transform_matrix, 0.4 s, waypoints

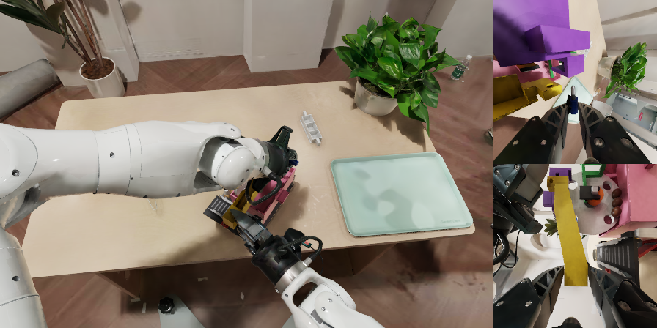R 353 29 161, 78 63 -1, -1 0 -100, 33. L 468 -108 205, 39 -61 -69, 56 -43 70, 12. Camera 83 16 816, 53 -2 -85, -5 -100 0
right matrix: 0.625 -0.009 0.780 0.353 -0.781 -0.002 0.625 0.029 -0.004 -1.000 -0.008 0.161; gripper: 0.033
left matrix: 0.727 0.562 0.394 0.468 0.665 -0.433 -0.609 -0.108 -0.172 0.705 -0.688 0.205; gripper: 0.012

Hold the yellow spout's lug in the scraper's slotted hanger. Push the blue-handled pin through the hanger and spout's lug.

right matrix: 0.625 -0.010 0.781 0.353 -0.781 -0.003 0.625 0.029 -0.004 -1.000 -0.010 0.161; gripper: 0.000
left matrix: 0.734 0.553 0.394 0.472 0.660 -0.442 -0.607 -0.101 -0.162 0.706 -0.690 0.200; gripper: 0.000
